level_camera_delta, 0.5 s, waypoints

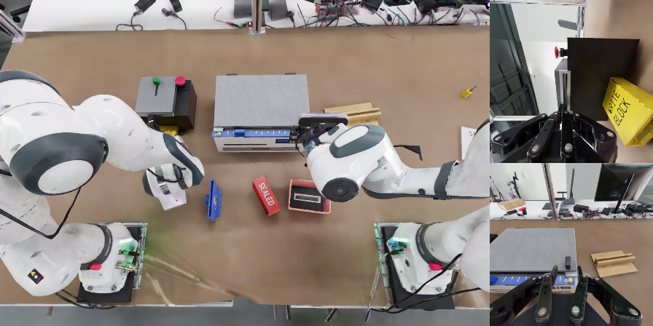R 187 726 373, 1 65 76, 100 0 -1, 44. L -369 819 453, -34 -1 94, 1 100 1, 1. Camera 938, -2 95 32, 100 2 0

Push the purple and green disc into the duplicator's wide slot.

R500500500500500500501 L503504511499502501499
